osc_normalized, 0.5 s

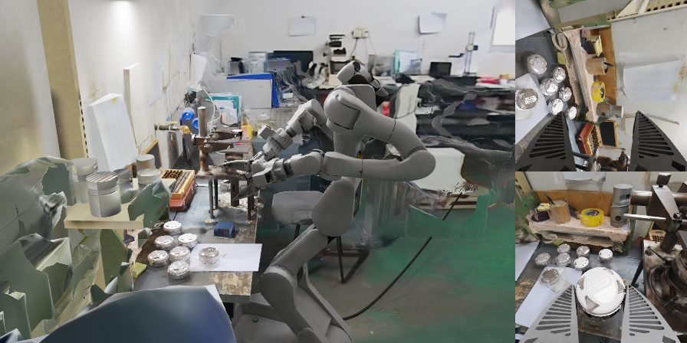R 433 -72 283, 63 39 -68, 51 -86 -2, 85. L 364 252 362, 94 -2 -35, 35 -3 94, 119. Camera -328 1662 974, 36 -87 -34, -92 -38 0

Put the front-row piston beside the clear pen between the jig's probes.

[0.065, -0.347, 0.515, -0.003, -0.004, -0.107, 0.26, 0.000, 0.000, 0.000, 0.000, 0.000, 0.000, -0.99]
